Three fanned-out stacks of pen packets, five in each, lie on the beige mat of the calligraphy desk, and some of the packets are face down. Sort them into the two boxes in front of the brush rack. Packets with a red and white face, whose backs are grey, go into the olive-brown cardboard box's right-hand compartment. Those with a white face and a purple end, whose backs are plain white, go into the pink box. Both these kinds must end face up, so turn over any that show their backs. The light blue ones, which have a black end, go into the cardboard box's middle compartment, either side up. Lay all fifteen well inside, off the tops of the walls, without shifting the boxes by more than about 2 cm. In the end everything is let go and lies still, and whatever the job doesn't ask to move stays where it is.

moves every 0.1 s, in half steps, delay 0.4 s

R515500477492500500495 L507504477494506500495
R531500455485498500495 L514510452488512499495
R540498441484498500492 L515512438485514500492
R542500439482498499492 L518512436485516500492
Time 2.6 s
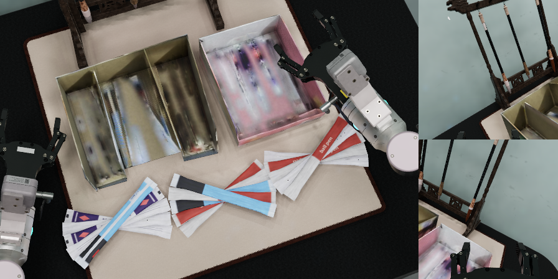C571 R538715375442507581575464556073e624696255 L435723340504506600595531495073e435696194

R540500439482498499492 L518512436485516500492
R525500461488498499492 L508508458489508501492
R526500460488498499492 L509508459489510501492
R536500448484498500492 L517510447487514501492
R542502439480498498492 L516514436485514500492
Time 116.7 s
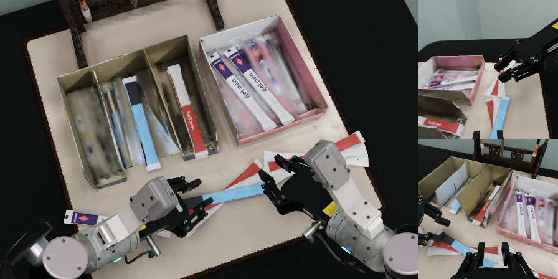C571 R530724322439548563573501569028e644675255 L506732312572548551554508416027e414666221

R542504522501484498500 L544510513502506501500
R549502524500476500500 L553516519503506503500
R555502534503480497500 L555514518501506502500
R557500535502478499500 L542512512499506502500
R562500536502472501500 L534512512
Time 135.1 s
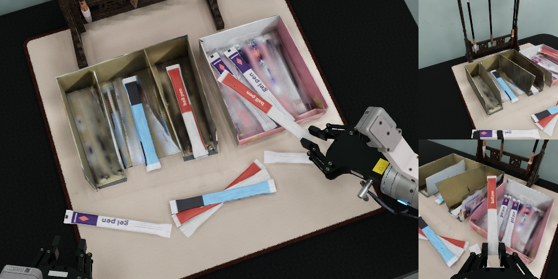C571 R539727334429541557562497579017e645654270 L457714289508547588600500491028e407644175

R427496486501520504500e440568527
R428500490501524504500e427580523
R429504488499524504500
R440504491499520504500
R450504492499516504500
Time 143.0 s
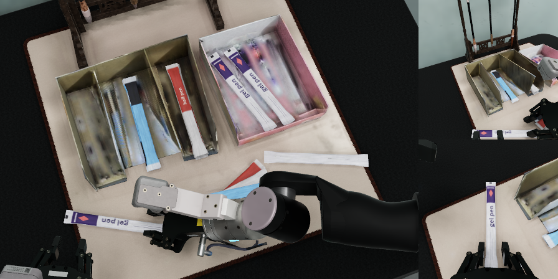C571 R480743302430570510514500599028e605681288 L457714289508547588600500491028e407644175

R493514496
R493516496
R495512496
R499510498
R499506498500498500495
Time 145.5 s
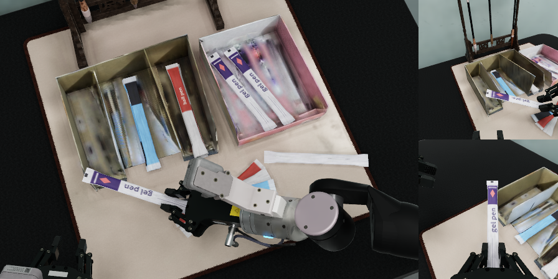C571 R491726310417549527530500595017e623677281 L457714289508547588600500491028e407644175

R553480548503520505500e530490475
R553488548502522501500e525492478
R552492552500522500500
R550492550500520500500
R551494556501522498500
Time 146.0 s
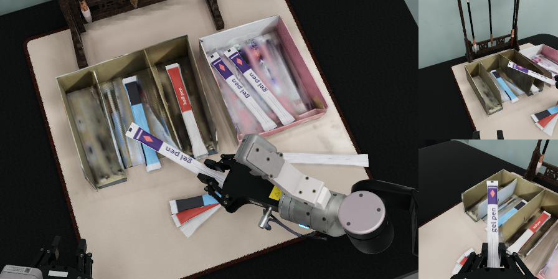C571 R505722321421545542547500588017e633673275 L457714289508547588600500491028e407644175

R548500557499522496500
R546502557497520495500
R543506560495520495500
R542508564495520495500
R536506562495518495500
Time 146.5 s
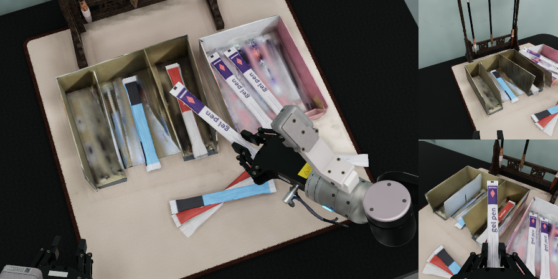C571 R518722333432547556563500578017e637670272 L457714289508547588600500491028e407644175

R520500539497510495500
R511498534497508497500
R512504539495510496500
R513504541497510495500
R509500534497508497500
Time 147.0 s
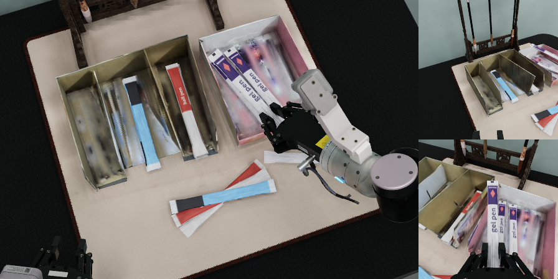C571 R528726345443554561573500568017e637670273 L457714289508547588600500491028e407644175

R507498527498506499500
R506496524498504499500
R503498519499504498500
R501496519501504498500
R499496518498504499500
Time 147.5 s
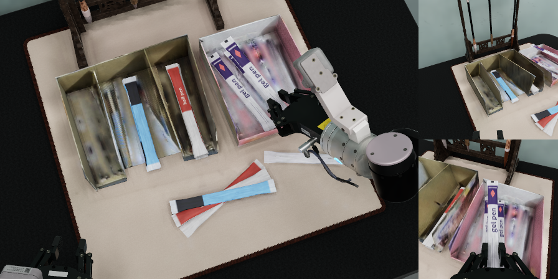C571 R532729353450560562578500563017e634671275 L457714289508547588600500491028e407644175

R501496519
R501494519500502500500
R499494512
R496490507
R496490505
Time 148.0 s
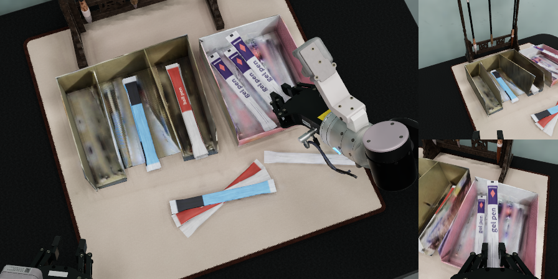C571 R533731356453563562580500560017e633672277 L457714289508547588600500491028e407644175

R496490505
R496490505
R496492505
R497494503
R499496502
hold
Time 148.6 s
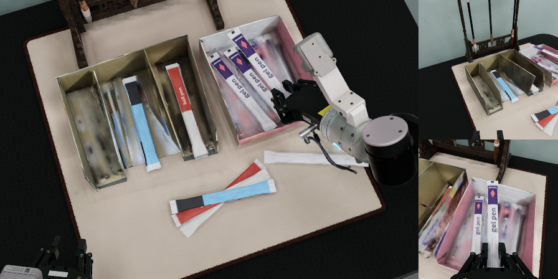C571 R533731357454563562580500560017e632672277 L457714289508547588600500491028e407644175

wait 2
R499524502495500496500
R499544502490500491500
R499542498490500491500
R499534498493500496500
R500532500
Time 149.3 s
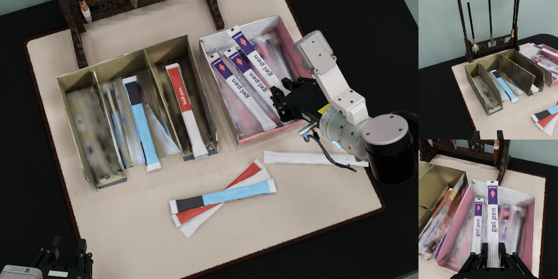C571 R533731358454564562580500560017e632672278 L457714289508547588600500491028e407644175

R501532498497498497500
R499526496
R501522496
R501522496
R501522496496500499500
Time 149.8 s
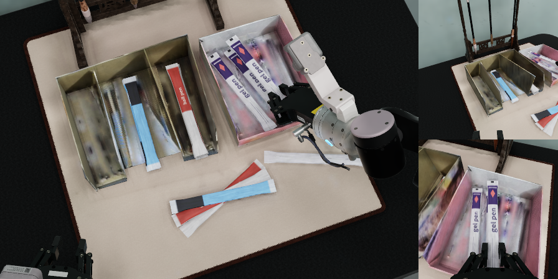C571 R533740358456569558580500560017e628674279 L457714289508547588600500491028e407644175

R499518496
R499514496
R501512496
R501512496501500498514
R501510498501500498511
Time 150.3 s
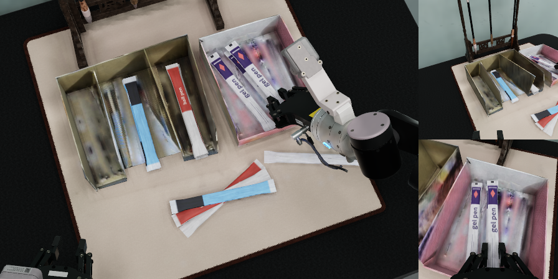C571 R533743358457570557580500560017e627675279 L457714289508547588600500491028e407644175

R499508496498500499507
R501506496
R501504496
R501504498
R501504498
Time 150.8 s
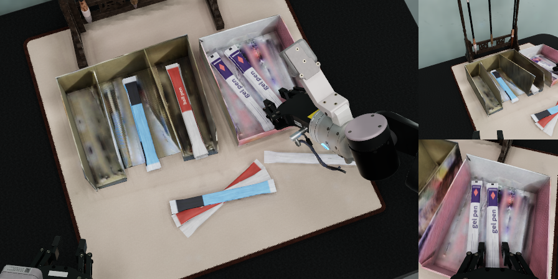C571 R532745358457570557580500560028e627676279 L457714289508547588600500491028e407644175

R501504498
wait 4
R505482491500490500500
R511462484502482501500
R528448483504474501500
R532448474503466503500
R544462471504466501500
R546474469504468501500
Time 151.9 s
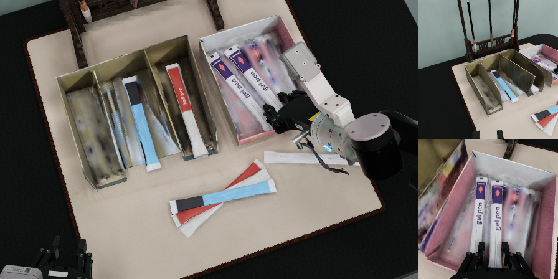C571 R533744356454571554577501564028e629674279 L457714289508547588600500491028e407644175

R549488468503468503500
R550494469503466503500
R557506468504466501500
R558510471504468501500
R560516471502470501500
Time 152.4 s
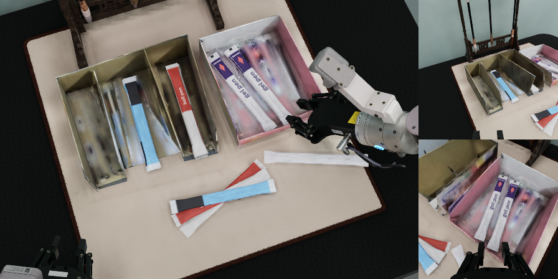C571 R541734346436568536550502587028e641661273 L457714289508547588600500491028e407644175

R557518475502474501500
R542516483502482501500
R535514487502484501500
R530510488502484501500
R527510491500488500500
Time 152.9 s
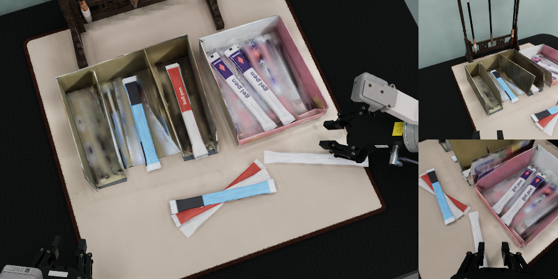C571 R554737336426566515521501598028e646656269 L457714289508547588600500491028e407644175

R521508493500492500500
R514506496502494501500
R512506495502492501500
R512506495502492501500
R514506496502494501500
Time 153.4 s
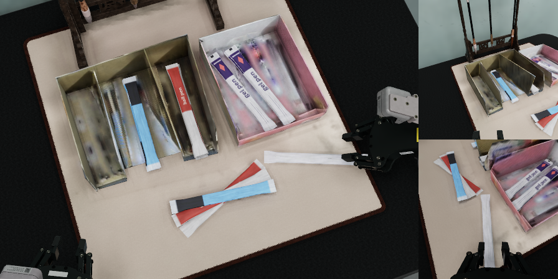C571 R561739333424565507509501600028e646656269 L457714289508547588600500491028e407644175

R514506494500494500500
R509504496
hold
hold
hold
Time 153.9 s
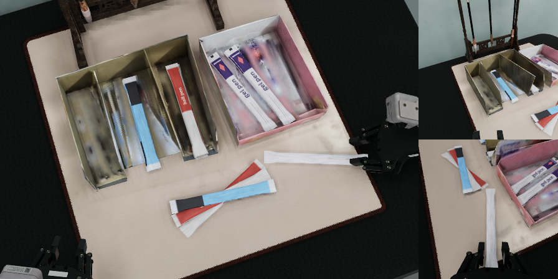C571 R565741331424565502503500600028e646656269 L457714289508547588600500491028e407644175

hold
R498504501
R496508501
R490514499
R485520500
R486518498
R492514500
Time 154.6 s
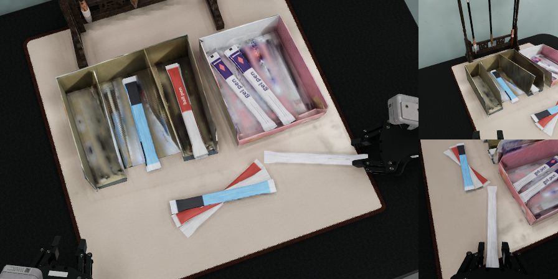C571 R565742331424565502503500600028e645657269 L457714289508547588600500491028e407644175

R494512500
R494514500
R494514500502500501500
R496512501
R498510499
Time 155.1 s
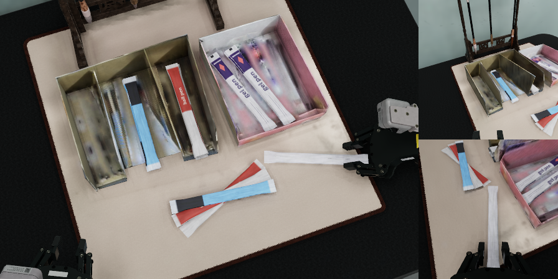C571 R562746331424565502503500600028e644659271 L457714289508547588600500491028e407644175

R500506500500500500495
R502504501500500500495
R500502500500500500492
R500502500500500500492
R501500498500500500492
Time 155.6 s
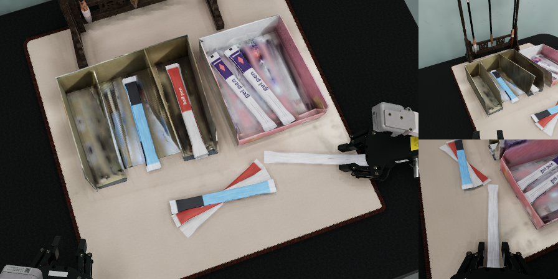C571 R561748331424564502502499600026e643661271 L457714289508547588600500491028e407644175

R501500498500500500492
R500500500500500500492
R502500501500500500495
R502500501500500500495
R500494500492504506506 L509500505503498490507
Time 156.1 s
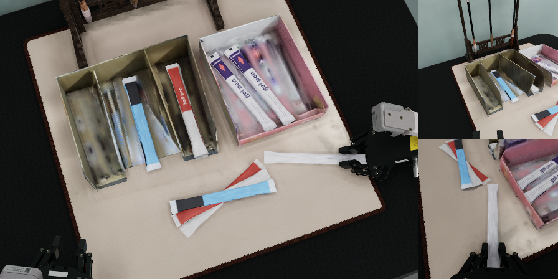C571 R560748331423564502502499600017e642661271 L457714289508547588600500491028e407644175

R499488502486506513500 L518498509505498483507
R492482506480510519500 L527502514507496475505
R486476506475514522500 L532502519509494467500
R481476507473514522500 L538502521510494465500
R477474506473514522500 L538502521510494465500
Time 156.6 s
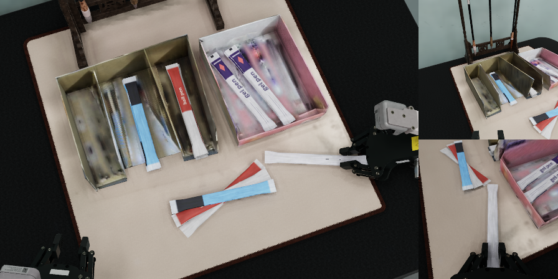C571 R561748331422562501504504600017e642661272 L458713290510545589600496491031e407646175

R471472506475514524500 L540504522510494465500
R467472505473514523500 L539504524510494465500
R463472504473514522500 L543502525510494465500
R461468506473514522500 L545502525510494465500
R457468505473512523500 L547502526510494465500
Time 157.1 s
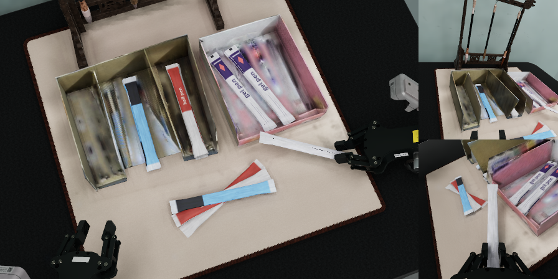C571 R556740332410543499513531594017e640665273 L468712296517530594594466494034e411659176

R453466503473512523500 L547504526510494465500
R451466503473514523500 L547504526510494465500
R449464502473514523500 L546504528510494465500
R448466502471512523500 L548502528510494465500
R447464504471512523500 L550502529510494465500
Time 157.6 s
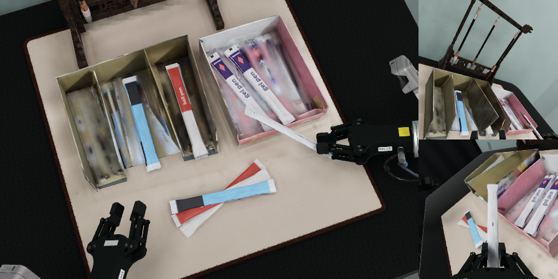C571 R547733333403525502516554583017e637669273 L478711302520516597581441494034e418675178

R445462503473512523500 L550502529512494466500
R444462501473512523500 L548502528512494466500
R443462503473512523500 L548502528510494465500
R443460503473512523500 L548502528510494465500
R444460501473510522500 L544502527509494467500
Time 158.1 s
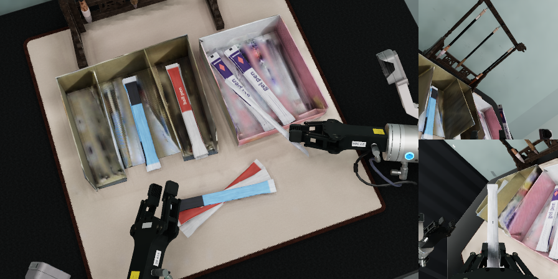C571 R534724335401506511512577563017e635674272 L490710310517500599559420490034e431691182

R450464500476508520500 L539502524508494471500
R463472500483506516500e488524490 L531502517506496479500
R469478500487506511500 L524504511502498484500
R474478503487506511500 L520504510502498486500
R477480502491504510500 L516504509504498487500
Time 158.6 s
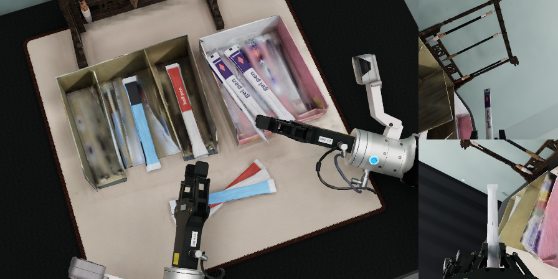C571 R521715337403491523501591541017e632679271 L502709317510485598533407483034e448702187

R481484503492504508500 L512504508503498488500
R485486502494502507500 L509504507502496492500
R487486503494502507500 L507502506502498494500
R489486503494504507500 L507504504500498492500
R487486503494502507500 L507504504500498492500
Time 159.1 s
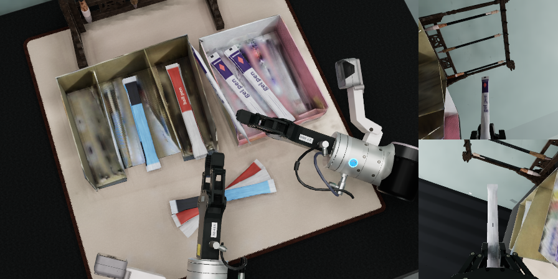C571 R514710337406485530494595529017e630683270 L508709320505480598519404479034e458706190

R487488503495502505500 L509502505502498494500
R491492502 L503502503
R496494501
R498496501 L498502501
R499496502
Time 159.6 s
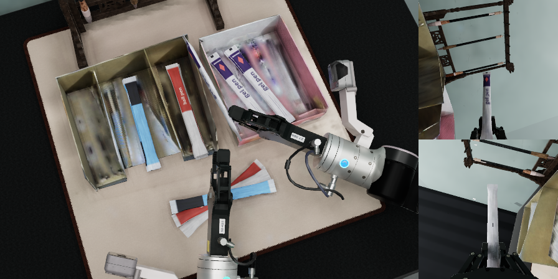C571 R511708337407483532491596525017e629684270 L510709321503478597514404478034e462707191

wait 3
L504500509
L507498519501500498500
L506496516
L504496514
L506496514500498500500
L508496517
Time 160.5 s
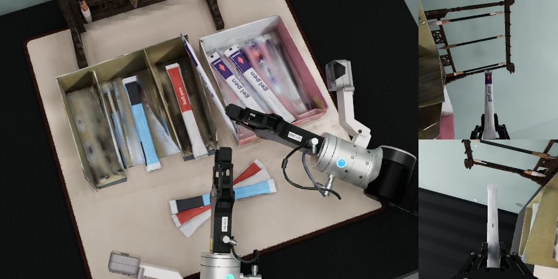C571 R511707338407482533490596524017e628685270 L510710323502478597513403478034e464708193

L508496515502500499500
L506498510
L506498510
L507496510
L507496506500500500495
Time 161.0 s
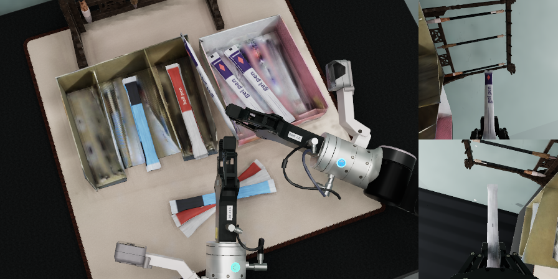C571 R511707338407482533490596524017e628685270 L512709327501477597512403477034e466708196

L503498503500500500495
L502500501500500500492
L502500501500500500492
L502500501500500500492e493500509
L502500501500500500492e493500509
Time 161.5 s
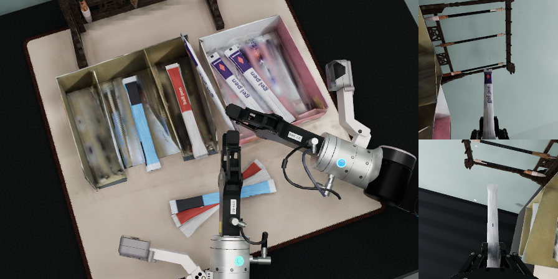C571 R511707338407482533490596524017e628685270 L513709328500477597512403477032e468709198

L504498501502502501492
L502500501500500500492
L500500500500500500492
L500500500500500500495
L500500500500500500495
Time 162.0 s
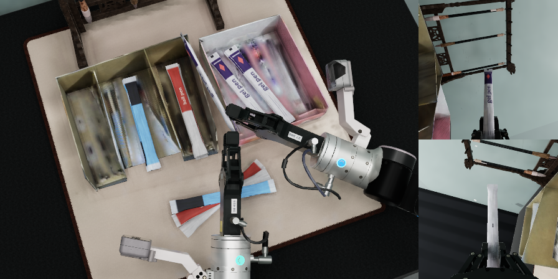C571 R511707338407482533490596524017e628685270 L513708328500476597512404476018e467709198

R500500500500500500518 L500500500500500500506
R500500500500500500518
R500500500500500500512
hold
hold
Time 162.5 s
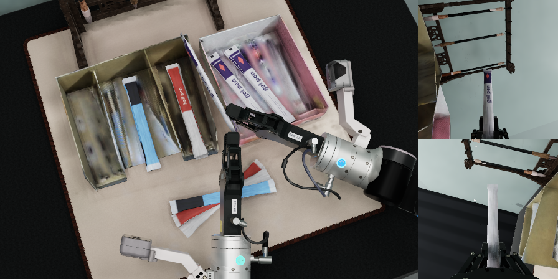C571 R511707338407482533490596524022e628685270 L513709328500477597512403477017e467709198

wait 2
R502500501505494495500
R504498499512490489500
R511498505518486482500
R515498504521480477500
R516496509522480475500
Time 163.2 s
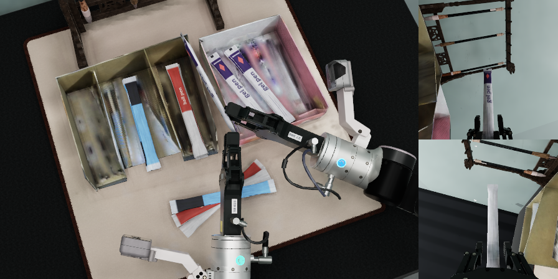C571 R510707337406482531490596525034e628683270 L513709328500477597512403477017e467709198

R516492509524482475500
R517492507523482477500
R519490507521482477500
R517490505522482475500 L501500498501508504500
R517486505524482475500 L501500498502516509500e454492508
